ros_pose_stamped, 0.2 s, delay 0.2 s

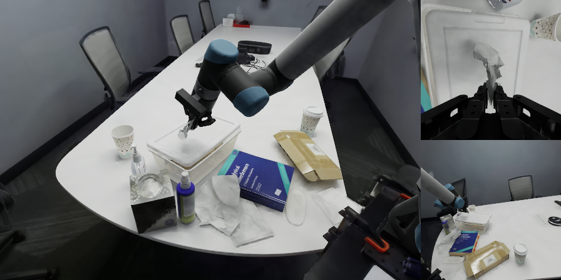R 630 179 205, 42 2 -91, 88 25 41, 7. Camera 87 563 619, 62 -53 -59, -63 -77 3
pose: {position: {x: 0.6296, y: 0.1794, z: 0.2047}, orientation: {x: 0.597, y: 0.773, z: 0.137, w: 0.164}}
gripper: {position: 0.0073}

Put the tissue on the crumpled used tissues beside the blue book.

pose: {position: {x: 0.4797, y: 0.1913, z: 0.2049}, orientation: {x: 0.591, y: 0.806, z: 0.026, w: 0.031}}
gripper: {position: 0.0003}
